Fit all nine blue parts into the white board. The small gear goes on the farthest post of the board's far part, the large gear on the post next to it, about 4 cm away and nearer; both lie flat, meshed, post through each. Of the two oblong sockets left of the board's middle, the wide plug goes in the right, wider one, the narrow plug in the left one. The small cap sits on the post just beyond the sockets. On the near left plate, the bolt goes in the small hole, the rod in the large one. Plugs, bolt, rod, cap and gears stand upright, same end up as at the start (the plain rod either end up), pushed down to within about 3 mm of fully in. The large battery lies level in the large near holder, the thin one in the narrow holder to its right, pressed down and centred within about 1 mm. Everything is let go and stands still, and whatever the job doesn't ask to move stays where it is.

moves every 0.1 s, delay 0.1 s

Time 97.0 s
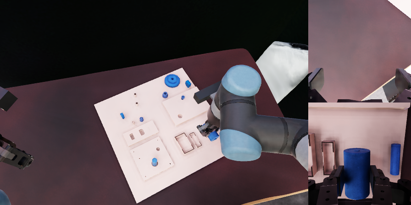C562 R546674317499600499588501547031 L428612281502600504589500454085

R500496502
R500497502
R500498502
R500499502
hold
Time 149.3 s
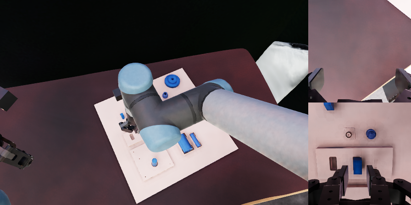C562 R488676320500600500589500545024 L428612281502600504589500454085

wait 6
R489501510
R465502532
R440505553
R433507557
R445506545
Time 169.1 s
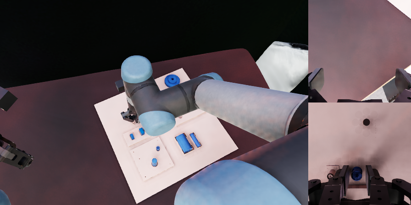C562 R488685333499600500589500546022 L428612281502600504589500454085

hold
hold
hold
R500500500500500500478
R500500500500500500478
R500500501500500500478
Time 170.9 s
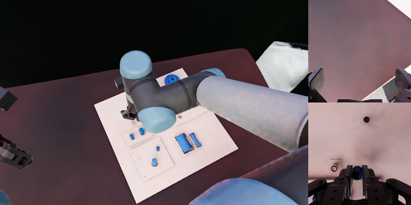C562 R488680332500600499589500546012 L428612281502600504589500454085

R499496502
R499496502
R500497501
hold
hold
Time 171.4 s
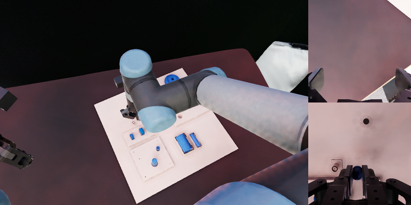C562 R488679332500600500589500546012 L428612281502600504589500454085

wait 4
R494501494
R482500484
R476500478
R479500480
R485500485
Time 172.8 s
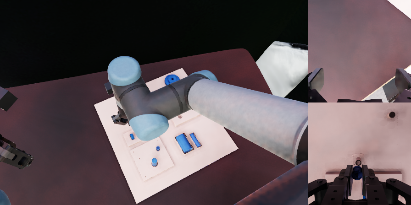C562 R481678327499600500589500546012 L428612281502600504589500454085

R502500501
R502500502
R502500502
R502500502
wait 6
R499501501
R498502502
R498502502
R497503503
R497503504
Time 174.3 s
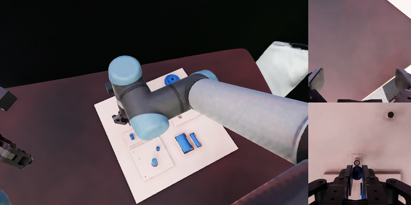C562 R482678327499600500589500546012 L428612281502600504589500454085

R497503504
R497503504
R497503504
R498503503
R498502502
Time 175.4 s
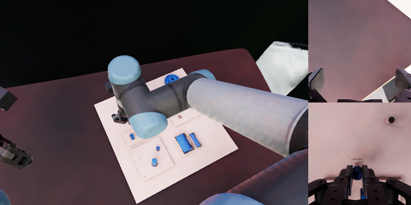C562 R481680329499600500589500546012 L428612281502600504589500454085

hold
R500502499
R500502499
hold
R500502500
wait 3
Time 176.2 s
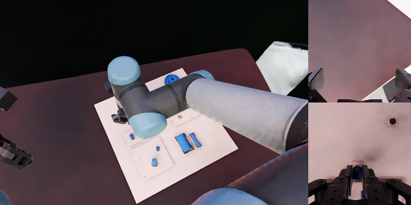C562 R481681329499600500589500545012 L428612281502600504589500454085

hold
hold
R500500500
R500501500
R500502500
R500502500
R500503500
R500503500
R500502499
R500502499
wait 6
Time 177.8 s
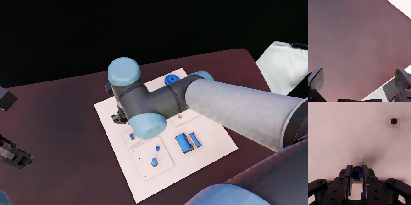C562 R481682329499600500589500546012 L428612281502600504589500454085

R501500499500500499514
R501500499500500499513
R501494499500500499513
R501488499499500500513
R500482500499500500505
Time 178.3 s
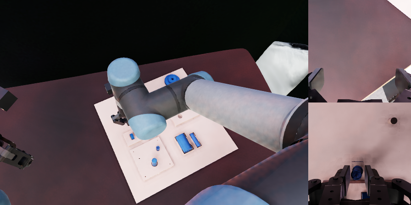C562 R481682329500600500589500546023 L428612281502600504589500454085

R500477501
R499477502
R499481502
R499486503
R499490503
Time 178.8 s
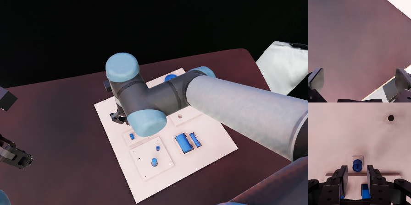C562 R481677328500600499589500546025 L428612281502600504589500454085

R499493503
R499494503
R499495503
R499496502
R500497502
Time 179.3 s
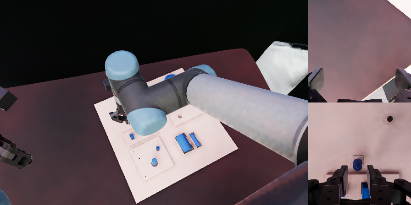C562 R481676328500600499589500546025 L428612281502600504589500454085

R500498501
hold
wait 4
R508502515
R529504552
R561507598
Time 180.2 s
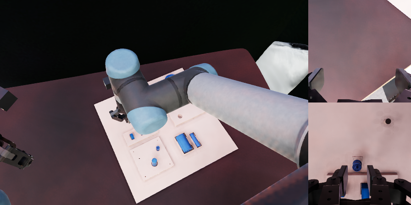C562 R481675330500600500589500546025 L428612281502600504589500454085

R557507591
R585510615
R568508586
R585511593
R579510579
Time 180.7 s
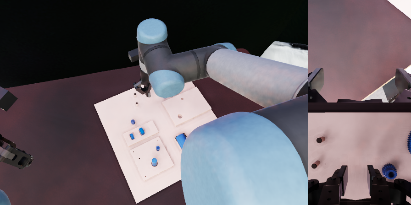C562 R499676358500600500589500546025 L428612281502600504589500454085

R562509559
R542507538
R524505521
R512504510
R505503504
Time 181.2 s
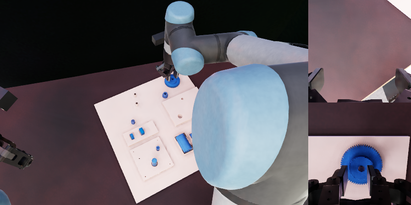C562 R516678375500600500589500545025 L428612281502600504589500454085

R500502499
R497501497
R495500496
R495500496
R496500496
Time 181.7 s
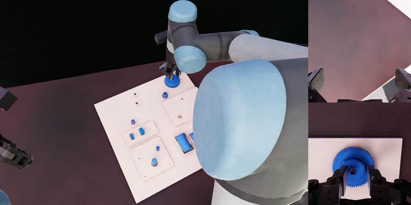C562 R518679376500600500589500545025 L428612281502600504589500454085

R497500497
R498499498
R499498499
hold
hold
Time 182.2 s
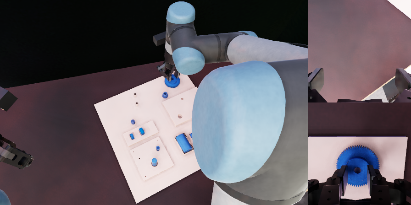C562 R517679375500600499589500545025 L428612281502600504589500454085

hold
hold
hold
hold
R501502501500500500523
R501504501500500500523
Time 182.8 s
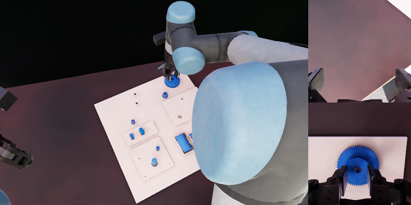C562 R517679375500600500589500546025 L428612281502600504589500454085

R501505501500500500523
R501506500500500500523
R501507500500500500508
R501508499
R501508499
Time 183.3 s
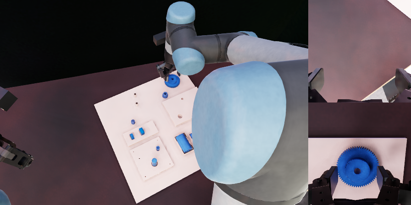C562 R517679375500600500589500546048 L428612281502600504589500454085

R501508499
R501508499
R501508499
R501508499
R501508499
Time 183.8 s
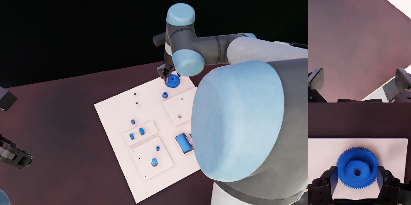C562 R517680375500600501589500546048 L428612281502600504589500454085

R501509499
R501509499
R501509499
R501507499
R501506499
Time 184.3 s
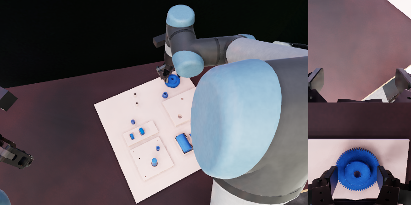C562 R517681375500600501589500546048 L428612281502600504589500454085

R501505499
R501505499
R501504499
R501503499
hold
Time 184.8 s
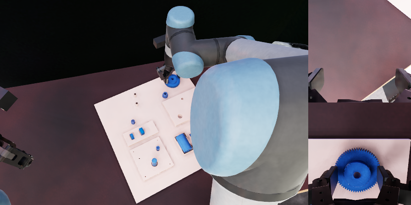C562 R517683375500600500589500546048 L428612281502600504589500454085

hold
hold
hold
hold
R499499500500500500460
R499499500500500500460
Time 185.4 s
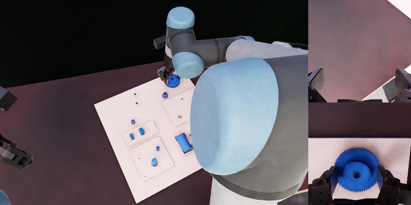C562 R517683375500600500589500546048 L428612281502600504589500454085

R499499500500500500460
hold
R499499501500500500467
R500499501500500500469
R500499501500500500469
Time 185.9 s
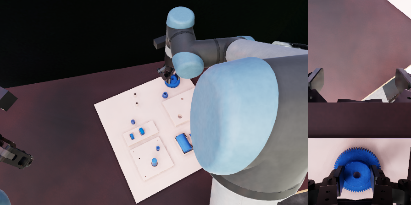C562 R517683375500600500589500546032 L428612281502600504589500454085

R499494501500500500469
R500488501
R500482501
R500477501
R500475501
R500475501
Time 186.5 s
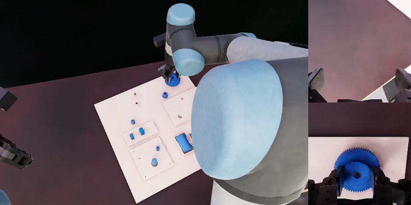C562 R517680375500600499589500546032 L428612281502600504589500454085

R500480501
R500486501
R500491501
R499494501
R499496501
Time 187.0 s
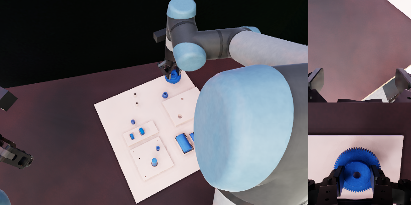C562 R517675375500600499589500546032 L428612281502600504589500454085

R500498500
R500500500
hold
hold
R500502500
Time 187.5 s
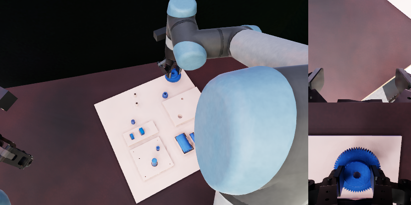C562 R517674375500600500589500546032 L428612281502600504589500454085

R500502499
R500502499
R500502499
R500502499
R500502499
R476503485
R427506449
R384509411
R395507418
R421504435
R435503441
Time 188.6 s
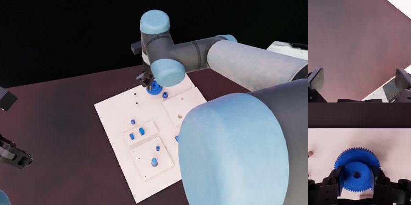C562 R496676360500600499589500546032 L428612281502600504589500454085

R459501460
R474500474
R488499488
R498498499
R503498505
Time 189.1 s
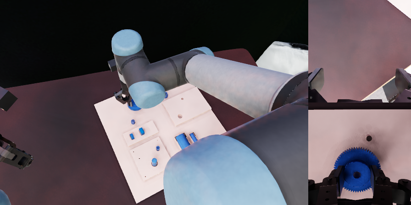C562 R482677346500600499589500546032 L428612281502600504589500454085

R506498507
R506498507
R505498507
R504498505
R502499504
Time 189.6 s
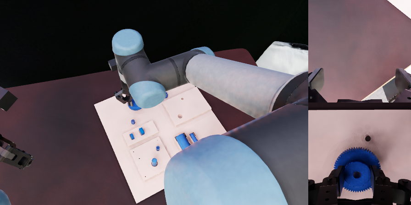C562 R483677347500600500589500546032 L428612281502600504589500454085

hold
hold
hold
R499501498
R499501498
R499501498
R499501498
R499501498
R499501498
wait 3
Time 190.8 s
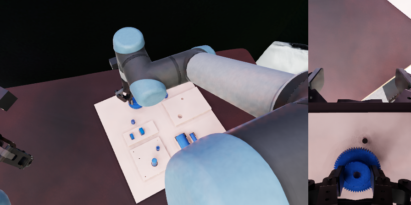C562 R483677348500600500589500546032 L428612281502600504589500454085

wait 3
R500501500
R500502500
R500503500
R500504500
R500504500
R500503501
R500503501
R500502501
R500502501
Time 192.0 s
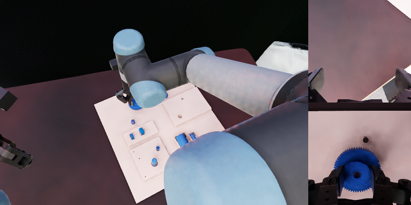C562 R483678348500600500589500546032 L428612281502600504589500454085

R500502501
R500502500
R500502500
hold
R500502500
hold
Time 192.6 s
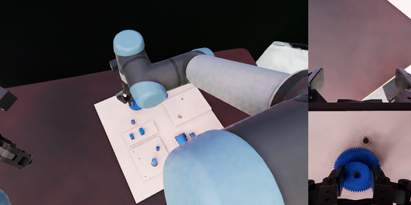C562 R483679348500600500589500546032 L428612281502600504589500454085

hold
R500501500
R500501500
R500502501
hold
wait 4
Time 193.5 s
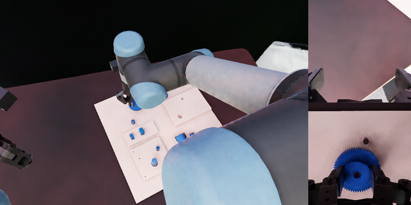C562 R483680348500600500589500546032 L428612281502600504589500454085

hold
R500500500
R500501500
R500502500
R500502500
R500503500
R500503500
R500504500
R500504500
R500504499
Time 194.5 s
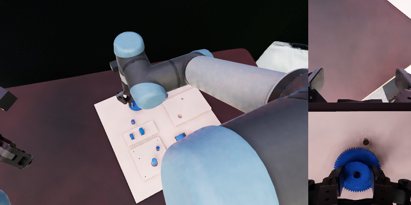C562 R483680348500600500589500546032 L428612281502600504589500454085

R500504499
R500504499
R500504499
R500504499
R500504500
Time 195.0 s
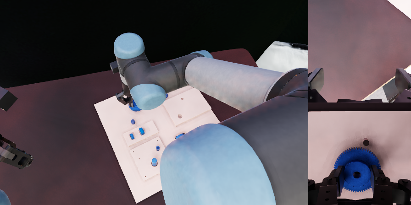C562 R483681348500600500589500546032 L428612281502600504589500454085

R500504500
R500503499
R500503499
R500503499
R500503499
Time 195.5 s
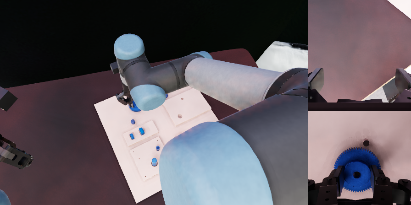C562 R483682348500600500589500546032 L428612281502600504589500454085

R500502499
R500502499
hold
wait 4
R500500500500500500514
R500500500500500500513
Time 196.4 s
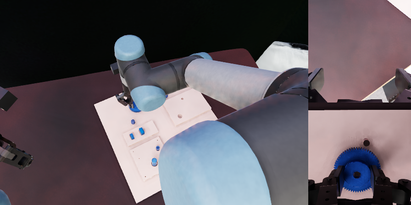C562 R483683348500600500589500546032 L428612281502600504589500454085

R500494500500500500513
R500488500500500500513
R500482500500500500508
R500481501
R500484502
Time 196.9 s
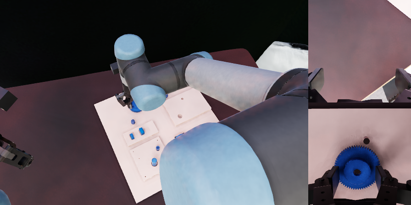C562 R483682347500600499589500546045 L428612281502600504589500454085

R499488502
R499491502
R499493502
R499495502
R499496502
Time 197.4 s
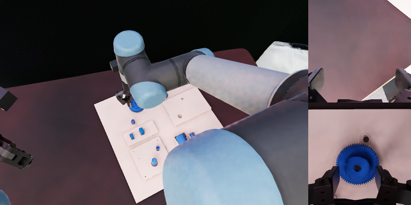C562 R483679347500600499589500546044 L428612281502600504589500454085

R500498501
hold
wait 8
R517502508
R553503524
R589503536
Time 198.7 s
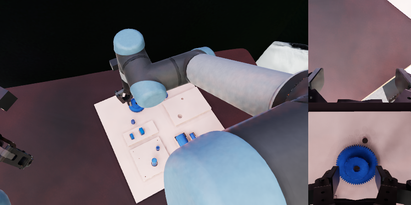C562 R484678348500600500589500546044 L428612281502600504589500454085

R598503538
R580501529
R554500519
R531499510
R515499505
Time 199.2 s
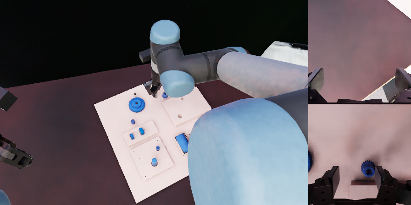C562 R507679357500600499589500546044 L428612281502600504589500454085

R508499502
R504498501
R502498501
hold
hold
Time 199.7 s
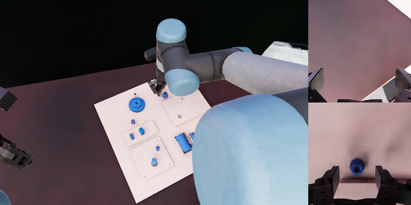C562 R510679358500600500589500546044 L428612281502600504589500454085

hold
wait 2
R499502500500500500487
R499503500500500500487
R499504500500500500487
R499505500
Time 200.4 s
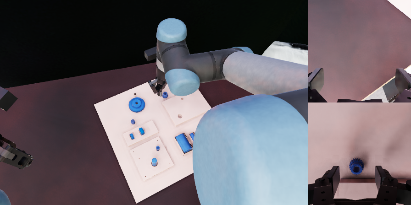C562 R510679358500600500589500546038 L428612281502600504589500454085

R499507500
R499507499
R499508499
R499508499
R499508498
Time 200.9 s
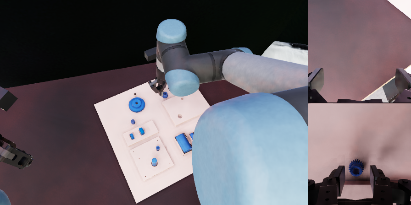C562 R510679359500600500589500546032 L428612281502600504589500454085

R499508498
R499508498
R499508498
R499508498
R499508498
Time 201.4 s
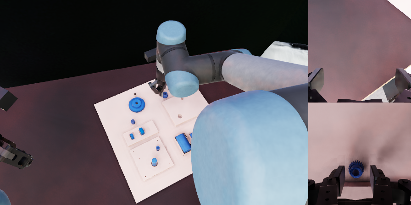C562 R510681359500600500589500545032 L428612281502600504589500454085

R499507498
R499506499
R499505499
R499504499
R499503499
